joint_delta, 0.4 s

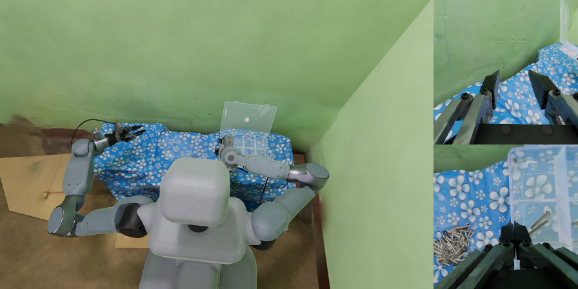R joints 6 47 -52 124 129 -11 76, 456 -43 139, 52 17 -83, 10 -98 -14, 2. L joints 75 -27 -46 -81 -56 12 63, 502 397 223, 64 -73 -23, -71 -68 18, 40. Camera -127 -49 1235, 49 2 -87, 9 -100 3

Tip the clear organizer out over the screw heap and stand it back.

R534572534505532587491498 L500500500500500500500501
